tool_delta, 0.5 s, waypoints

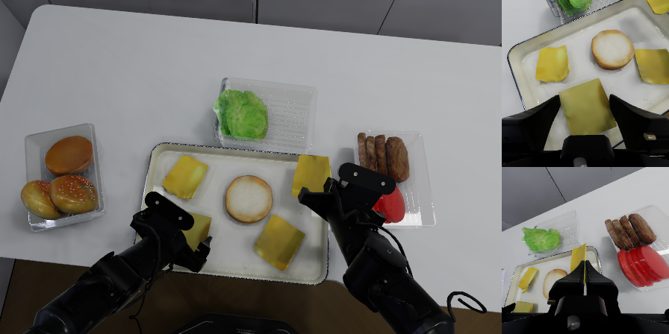R 146 638 186, -6 70 71, 93 30 -22, 1. L -115 720 125, 29 84 47, 83 2 -55, 87. Camera 759, 1 95 33, 100 -1 0

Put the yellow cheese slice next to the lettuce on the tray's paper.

R474513527497498500499 L489498515501498499497
